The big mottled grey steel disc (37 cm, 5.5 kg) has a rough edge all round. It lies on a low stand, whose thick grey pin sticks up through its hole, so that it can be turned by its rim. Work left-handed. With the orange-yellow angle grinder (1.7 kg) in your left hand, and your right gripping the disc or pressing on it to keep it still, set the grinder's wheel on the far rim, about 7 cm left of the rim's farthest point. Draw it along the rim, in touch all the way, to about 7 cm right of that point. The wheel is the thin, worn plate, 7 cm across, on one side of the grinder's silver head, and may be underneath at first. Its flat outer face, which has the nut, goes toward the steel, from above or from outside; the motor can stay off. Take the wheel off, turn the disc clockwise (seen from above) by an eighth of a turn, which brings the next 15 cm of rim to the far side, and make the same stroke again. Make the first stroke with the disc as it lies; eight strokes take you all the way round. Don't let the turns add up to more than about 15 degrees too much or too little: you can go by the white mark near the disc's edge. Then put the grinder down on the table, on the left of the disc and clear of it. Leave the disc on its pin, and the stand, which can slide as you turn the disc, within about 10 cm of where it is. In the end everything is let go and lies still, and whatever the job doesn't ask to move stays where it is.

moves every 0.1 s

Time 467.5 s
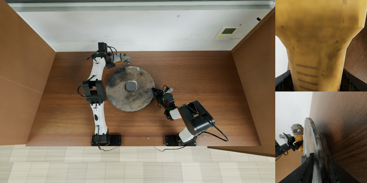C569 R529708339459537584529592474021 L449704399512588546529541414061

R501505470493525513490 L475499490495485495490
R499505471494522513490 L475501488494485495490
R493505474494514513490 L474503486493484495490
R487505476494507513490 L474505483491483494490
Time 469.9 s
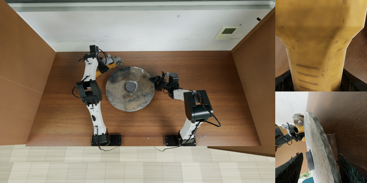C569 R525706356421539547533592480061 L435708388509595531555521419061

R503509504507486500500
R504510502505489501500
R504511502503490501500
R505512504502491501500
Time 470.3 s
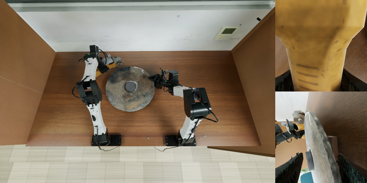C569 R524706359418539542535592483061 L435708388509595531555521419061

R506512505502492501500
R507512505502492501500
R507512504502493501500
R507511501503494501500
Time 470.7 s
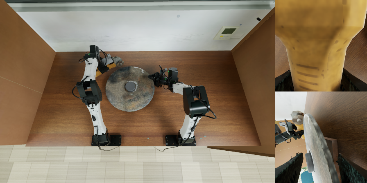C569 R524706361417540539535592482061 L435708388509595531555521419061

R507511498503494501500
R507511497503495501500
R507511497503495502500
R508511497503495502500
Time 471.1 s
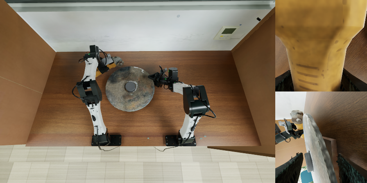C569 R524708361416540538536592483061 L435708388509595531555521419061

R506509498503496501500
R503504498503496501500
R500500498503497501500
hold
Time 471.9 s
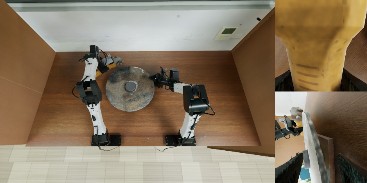C569 R525709361414537536535593487051 L435708388509595531555521419061

R500501500499501500460 L508502491498512495490
R500501500499501500460 L515503489497514494490
R500501500499501499478 L520503489497514493490
R500501500498501499479 L521502494498512494490
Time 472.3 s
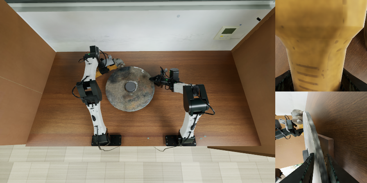C569 R525709361414536536534593488021 L438709385515595527547517413061

R501501500498501499479 L522502497499511494490
R500501500498501499479 L525499502502513495490
L529497507505516496490
L538493516510521498490
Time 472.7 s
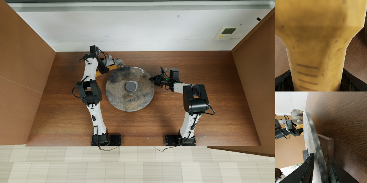C569 R525709361414536535534593488021 L438708386515595529543520412061

L547490522513524500490
L555487525515526501490
L558486523515527501490
L558486520514526501490
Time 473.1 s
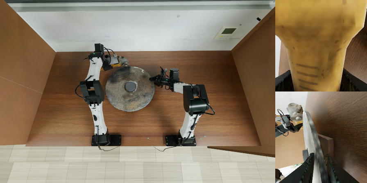C569 R525709361414536535535593488021 L447705395515590541525537410061

L556486518514525501490
L557486515513525501490
R501499502 L558485513512524501490
R501500502 L556487509511522501490
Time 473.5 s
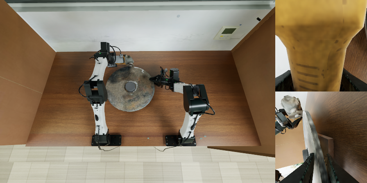C569 R525709360414536535535593488021 L457702400518585549506549413061

R501500502 L555487507510521501490
R501500502 L558487505509521500490
R502500502 L558487503509521500490
R501500502 L560487501509522500490
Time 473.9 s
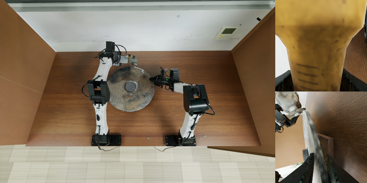C569 R525709360413536534534593488021 L466700403521581554492557418061

R501500502 L562487499509523500490
R501500502 L564488496508523499490
R501500502 L564489494507523499490
R501500502 L550487497507518499490
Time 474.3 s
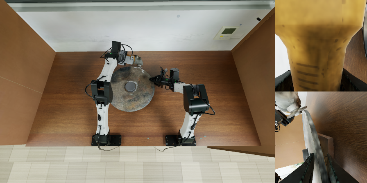C569 R526709360413537534534593488021 L478698404526578557479562424061

R501500502 L537483501508512499490
R501500503 L522478507508504495490
R501500502 L510472512508497491490
R503502501498507499490 L495472516507491489490
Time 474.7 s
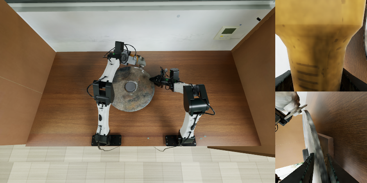C569 R526709360413536534534593488021 L483696404529576558476565428061

R506504500496511499490 L482473518506486489490
R508505493495517499490 L470478516503483490490
R510506487494521498490 L458482514501480491490
R511508480491524499490 L449487511499478492490
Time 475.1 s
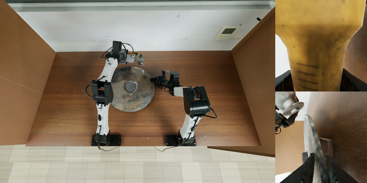C569 R527709359419536547535593489020 L477696406527575560489564424061

R511508476490525501490 L445491508497478493490
R509508482489521502490 L457489507499482495490
R507508480489521503490 L462491504498483494490
R507508476490522504490 L464493501497483493490
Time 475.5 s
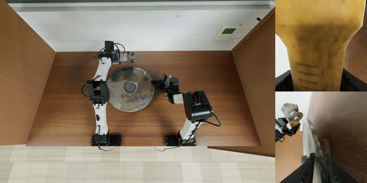C569 R529709354432537563535592483020 L462699405518580557505558418061

R506508475490520505490 L470493500497485493490
R504508471490521506490 L469495497496485493490
R503507467491524507490 L464497496496483494490
R502508471491519507490 L470495499498486495490
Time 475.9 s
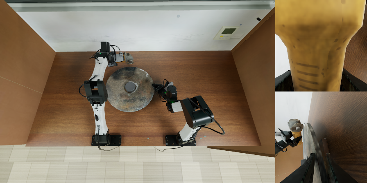C569 R530709347448537577531592476020 L454702401515584551518549415061

R499507469492519508490 L471496498498486496490
R496505467493520509490 L473498495496486496490
R493505461494521510490 L475501490494486495490
R489504459495519511490 L474502490494486494490
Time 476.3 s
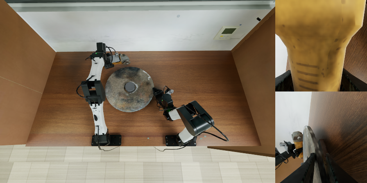C569 R531709339468537587524592470019 L447704397512588545530540413061

R485503462495515512490 L474501491495485495490
R481502464496512512490 L474503489494485495490
R475503467496503511490 L474506485492484494490
R469503469495496510490 L474507483491483494490
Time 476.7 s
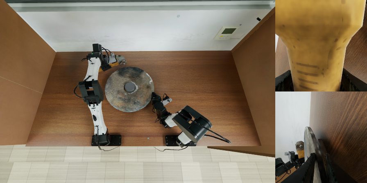C569 R529709331486535592516593467019 L440706393510592538542531415061

R470503477495490509490 L475508481490485495490
R472502482496487508490 L476509480490487495490
R466502484495479507540 L483505488494491497490
R460503483494472506540 L490502496498494498490
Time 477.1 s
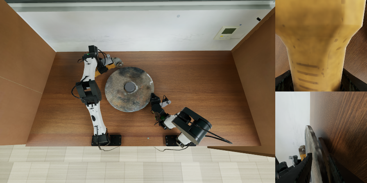C569 R526708329484536592510593466042 L434708387510595530552521417061

R465502489495466504533 L496501500500496499490
R477503497497465499505
R485502504500464496500
R484499506503461495500
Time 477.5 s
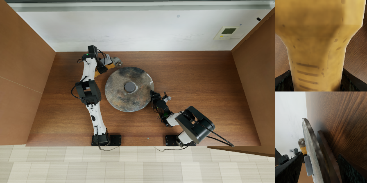C569 R526709332467539586510592462061 L433708387509595530554520418061

R482497509505459495500
R481497511506458495500
R481501511506458494500
R481502510506457494500
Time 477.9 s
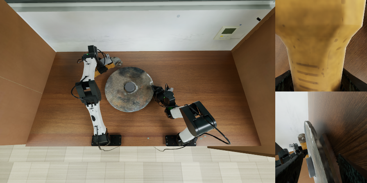C569 R529708342451539578518592465061 L433708387509595530555521419061

R480500511507458495500
R481498511509458497500
R480497510510459498500
R481498509510461499500
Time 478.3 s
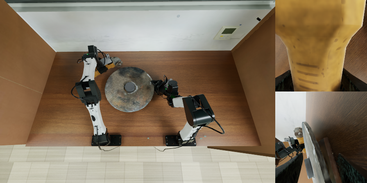C569 R528708352435541564527591469061 L433708387509595530555521419061

R481497500510467500500
R482496498511470500500
R484499497509472500500
R487500500509473501500
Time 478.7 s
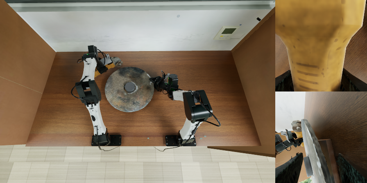C569 R526708357426542552533591474061 L433708387509595530555521419061

R489499497510477502500
R490499495509479502500
R490500493507481502500
R491500495507482503500
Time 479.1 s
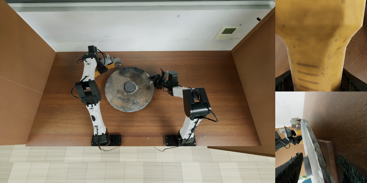C569 R525709360422542547535591477061 L433709387510595530555520419061

R491500496507483503500
R492502496505483503500
R492502496505483503500
R493500494507484504500
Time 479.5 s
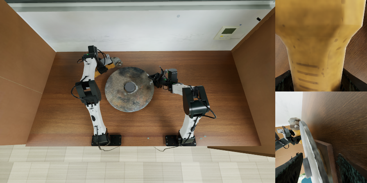C569 R525709362421544544537590476061 L433709387510595530555520419061

R493499491508485504500
R493499489507486504500
R493499489507486504500
R493499489507487504500
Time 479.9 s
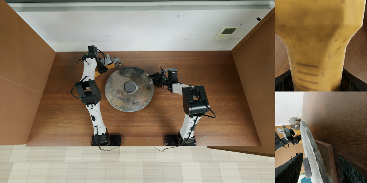C569 R525709363421543543537590477061 L433709387510595530555520419061

R493500489507487504500
R494499489506488504500
R494496490506489504500
R494493492505491504500
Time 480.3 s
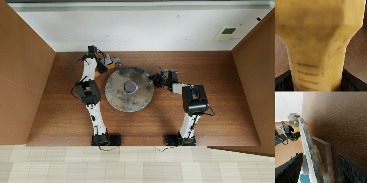C569 R524710361418541539537591482061 L433709387510595530555520419061

R494493494504493503500
R496496495502495502500
R498498497501497501500
hold
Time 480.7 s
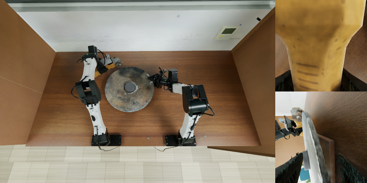C569 R523709360415538536535593487061 L433709387510595530555520419061

hold
hold
hold
R501501501499501500460 L507500496499506496490
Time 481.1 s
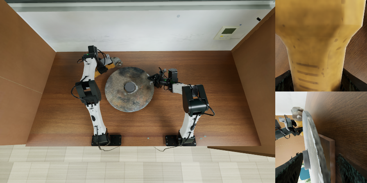C569 R523709360414537536535593488051 L433709387510595530555520419061

R500501501499501500460 L514500492498513492490
R501501500499501500460 L520501489497515491490
R500500500499501500476 L523501490498515492490
R500500501499501500477 L522500497500512494490
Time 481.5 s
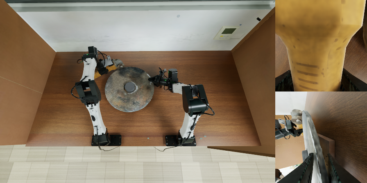C569 R523709360414537535535593488023 L436709384517595526547515413061

R500500500499501500477 L524500499501511494490
L527498503503513495490
L532496508506516496490
L541492515510520498490
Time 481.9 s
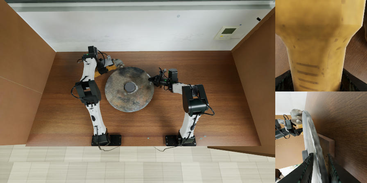C569 R523709360414537535535593488023 L437708386517594529542519411061

L549489521513523499490
L555487523514525500490
L557486521514526501490
L557485519514526501490
